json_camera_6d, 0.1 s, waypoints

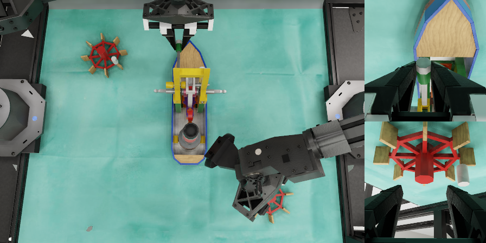R 198 165 587, 39 46 79, 61 -78 15, 43. L -8 -194 629, 0 43 90, 100 1 0, 13. Camera 687, -1 -19 -98
{"right": {"position": [0.198, 0.165, 0.587], "rotation": [-0.688, -0.424, 0.589, 0.610, -0.778, 0.151], "gripper": 0.043}, "left": {"position": [-0.008, -0.194, 0.629], "rotation": [0.007, -0.901, 0.435, 1.000, 0.007, -0.001], "gripper": 0.013}}

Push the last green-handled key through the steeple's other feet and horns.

{"right": {"position": [0.211, 0.182, 0.617], "rotation": [-0.683, -0.430, 0.590, 0.613, -0.776, 0.145], "gripper": 0.044}, "left": {"position": [-0.011, -0.191, 0.628], "rotation": [-0.004, -0.897, 0.443, 1.000, 0.000, 0.010], "gripper": 0.000}}
